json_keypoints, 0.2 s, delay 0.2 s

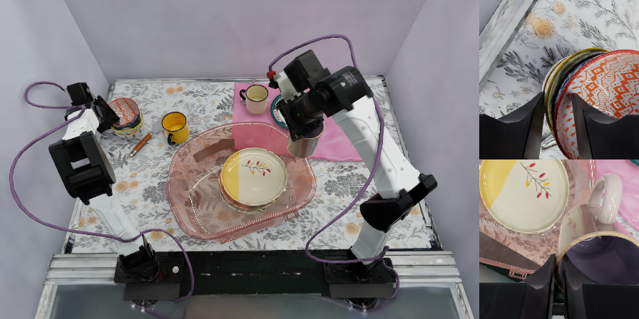R 279 -105 301, 37 26 -89, 59 -81 1, 5. L 492 494 85, 64 17 -75, 55 -78 30, 30. Camera -186 20 958, 51 2 -86, 0 -100 -2
{"right": {"points": [234.6, -136.5, 408.3, 271.5, -95.0, 301.2, 286.2, -115.3, 301.4]}, "left": {"points": [415.1, 472.9, 174.1, 506.1, 474.3, 92.1, 478.7, 512.8, 77.2]}}

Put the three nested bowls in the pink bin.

{"right": {"points": [230.2, -83.1, 386.9, 264.3, -45.5, 277.8, 275.6, -62.0, 277.4]}, "left": {"points": [412.1, 487.7, 195.5, 495.0, 485.4, 108.2, 484.4, 500.2, 100.0]}}
